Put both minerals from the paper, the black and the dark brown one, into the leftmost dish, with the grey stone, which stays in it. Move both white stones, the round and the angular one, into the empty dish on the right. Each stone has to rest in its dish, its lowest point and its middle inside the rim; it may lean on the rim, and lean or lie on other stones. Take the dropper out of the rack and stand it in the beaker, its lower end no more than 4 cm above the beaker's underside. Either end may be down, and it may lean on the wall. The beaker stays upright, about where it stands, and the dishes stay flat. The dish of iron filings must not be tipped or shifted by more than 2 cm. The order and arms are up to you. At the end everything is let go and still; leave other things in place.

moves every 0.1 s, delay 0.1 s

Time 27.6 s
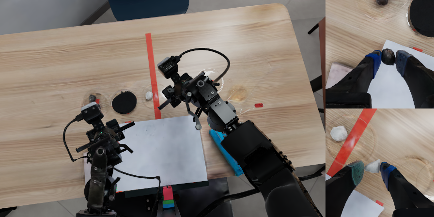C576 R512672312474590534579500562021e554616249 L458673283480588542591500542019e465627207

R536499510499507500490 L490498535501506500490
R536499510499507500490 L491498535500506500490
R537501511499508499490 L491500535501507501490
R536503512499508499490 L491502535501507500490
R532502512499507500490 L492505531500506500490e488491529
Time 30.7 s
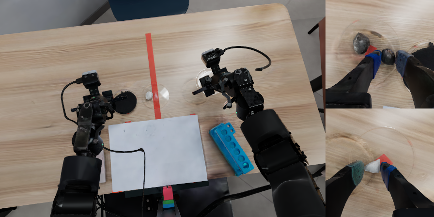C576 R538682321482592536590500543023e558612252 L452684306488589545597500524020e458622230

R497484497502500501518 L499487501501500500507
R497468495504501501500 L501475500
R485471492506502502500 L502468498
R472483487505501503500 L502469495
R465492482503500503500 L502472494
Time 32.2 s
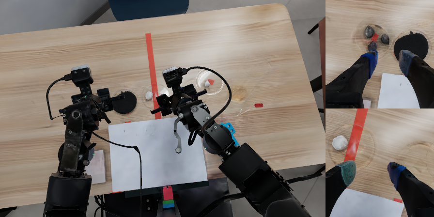C576 R507672307479582553593500537041e553622238 L454662300488588546597500524028e452623222

R464503484503500503500
R474504486502500502500
R484508495 Le495498501
R487512501502501500500 Le495498501
R488512503
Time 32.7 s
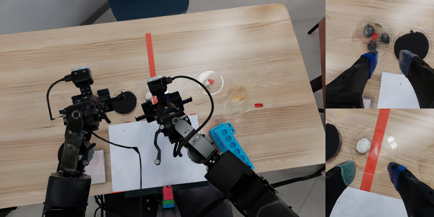C576 R496674303478579557593500536041e546623236 L454662299488589545597500524028e452623222

R490509503 L499498502
R492506503501500501500 L499498501
R492505502 L500498501
R492505501501500501500
R492505502e496497507
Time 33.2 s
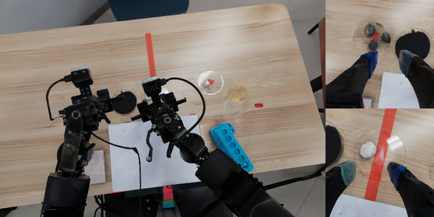C576 R492677305478578559594500535041e541622237 L453662299488588545597501524028e451622222

R492505502e496496508
R495503503
R497502501
R496500499
R496499499
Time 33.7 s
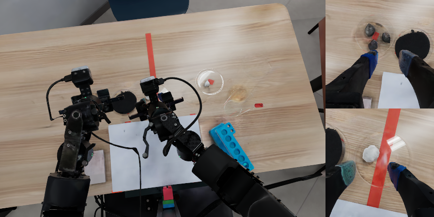C576 R491679306478578559594500535041e539621240 L454662299488588545597501524028e451622222

R497499499
R497500499
R497500499
R497500499
R497499499
R497499499
R497500499
R497501498
R497500499
R497499499
R495504504
R494509509
R495508507
R496506506
R495507506
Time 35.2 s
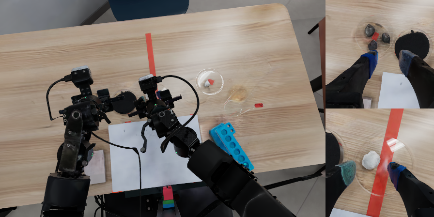C576 R490682309478578559594499535041e536619242 L454662299488588546597500524028e451622222

R495505504
R500502503
R504501502
R503500502e507499505
R505502502e507499506
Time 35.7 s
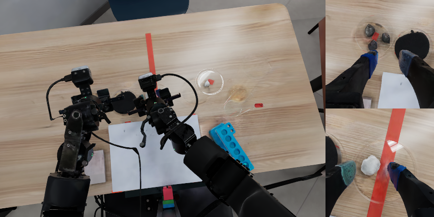C576 R490683310477578558594502534041e534618244 L454662299488588546597500524028e451622222

R505501503
R503502502
R502504501
R499505500
R498503500
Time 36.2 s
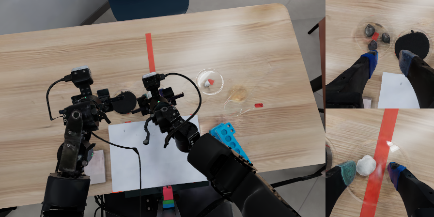C576 R493685311479578559594499535041e536617246 L454662299488588546597500524028e451622222

R495501499
R496499500
R496499500
R496499499
R496500499
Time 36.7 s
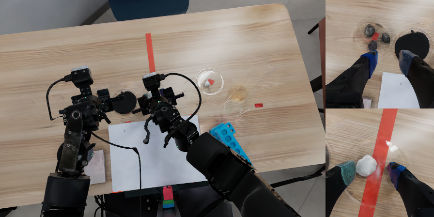C576 R492685311479578559594499535041e535617246 L454662299488588546597501524028e451622222

R497500499
R496499499
R497499499
R497500499
R497500499
R497500499
R497500499
R497500499
R497499499
R496499499
R497500499501500501460
R498500498501500501460
R497500498500500501472
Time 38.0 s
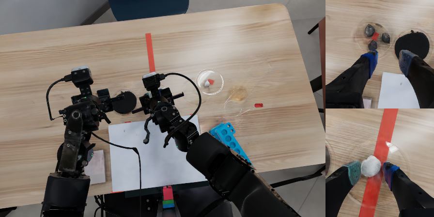C576 R492685312478577560594500535025e536617246 L454662299488588546597501524028e451622222

R498501498500500500475
R502478499500500500475
R505454500500500500475
R501461502
R496483500502498502490
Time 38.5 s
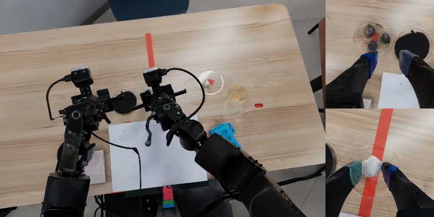C576 R493675312479577560594500534025e541619245 L454662299488588546597501524028e451622222

R498502495
R499503496
R500503497
R500503497
R500503497
R500503497
R500503497
R500503497
R500502498
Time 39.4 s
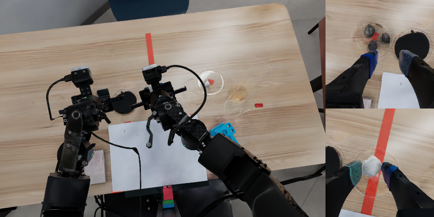C576 R493673312477577560594501535025e544619245 L454662299488588546597501524028e451622222

hold
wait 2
R514500504499502499490
R528500509499504499490
R524500508499503500490
R524499509499503500490
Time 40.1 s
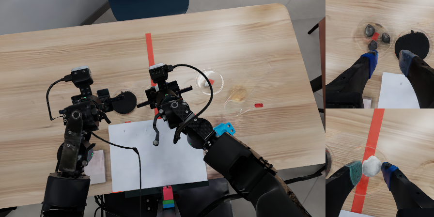C576 R501673314480578560595499532025e547619245 L454662299488588546597500524028e451622222

R527498509498504501490
R533498512499505500490
R536498513499505499490
R533498512498504500490
R533497513498504500490
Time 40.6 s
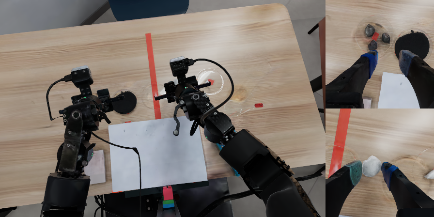C576 R515674318483580558596500527025e555618246 L454662299488588546597500524028e451622222

R534496514499505500490
R535497514499505500490
R534498513499505500490
R535499514499505500490
R533502514499505500490
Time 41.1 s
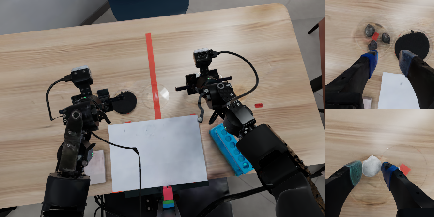C576 R529674323487581557598500522025e560616247 L454662299488588546597500524028e451622222

R532503514499505500490
R520500510499503500490
R510505508
R503511506500502500490
R502514504
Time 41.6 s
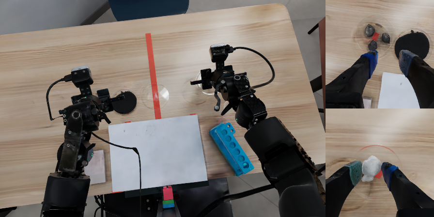C576 R541678327492583555599499516025e560613250 L454662299488588546597500524028e451622222

R498510504
R500507505
R500506504501501500490
R499505504
R498505504
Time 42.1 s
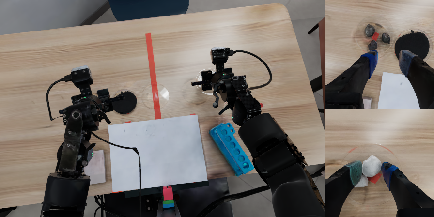C576 R542683327492584554599500515025e556613253 L454662299488588546597500524028e451622222

R498505504500501500490
R498504503
R497500503
R497499502
R497499502
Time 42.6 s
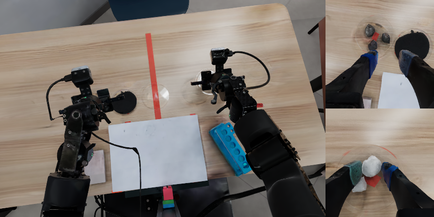C576 R542685328493584554599500513025e553611255 L454662299488588546597500524028e451622222

R497499502
R497499501
R497499501
R497499501
R498499501
R497499501
R498499501
R498499501
R498499501
R498499501
R498499501501499500514
R497499501500499501509
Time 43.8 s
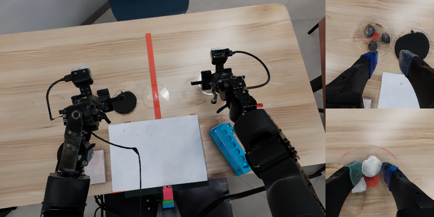C576 R542685328493584554599500514026e554612254 L454662299488588546597500524028e451622222

R499488499500500500507
R500476498
R500464495
R501459490
R500458485
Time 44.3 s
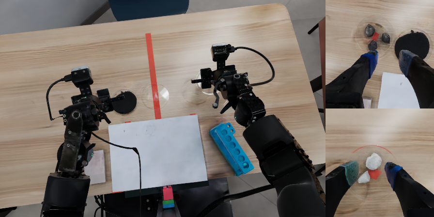C576 R542673326493584554599499514034e562613249 L454662299488588546597500524028e451622222

R501459482
R501475488
R500490496
hold
R501501499
